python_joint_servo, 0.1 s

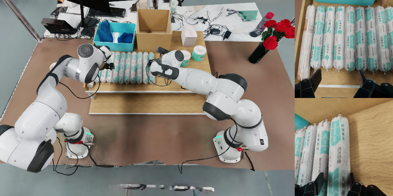R joints -91 -35 136 -108 70 162 1, 520 16 198, 40 45 -80, 1 -88 -48, 52. L joints -1 -47 -33 -152 -15 130 -22, 369 319 357, 40 1 -91, 2 -100 -1, 71. Camera -279 26 1223, 45 2 -89, 2 -100 -1
right.servo_j([-1.585, -0.607, 2.381, -1.893, 1.228, 2.829, 0.023])
right.gripper.move(0.052)
left.servo_j([-0.013, -0.814, -0.568, -2.646, -0.259, 2.265, -0.386])
left.gripper.move(0.071)

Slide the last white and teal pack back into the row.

right.servo_j([-1.602, -0.608, 2.403, -1.883, 1.261, 2.834, -0.012])
left.gripper.move(0.070)
